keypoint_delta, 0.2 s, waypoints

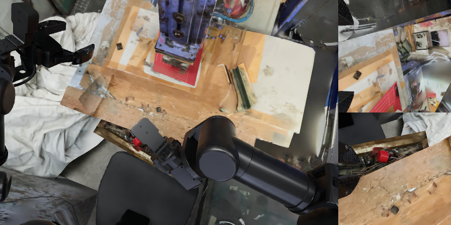R -29 738 39, -25 94 23, 69 0 72, 19. L -256 640 362, 50 60 63, 78 0 -62, 105. Camera 760, 1 98 20, 100 -1 0

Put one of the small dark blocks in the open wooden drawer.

R505495503492501486513501508
